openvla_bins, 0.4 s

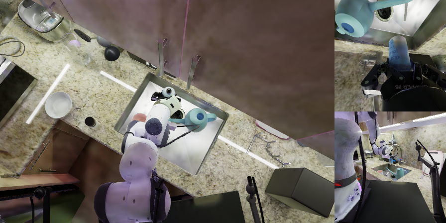R 8 -86 1291, 18 -43 89, -96 -28 6, 66. Camera 1372, 0 -23 -97

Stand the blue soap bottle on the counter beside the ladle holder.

40 105 133 127 118 87 76
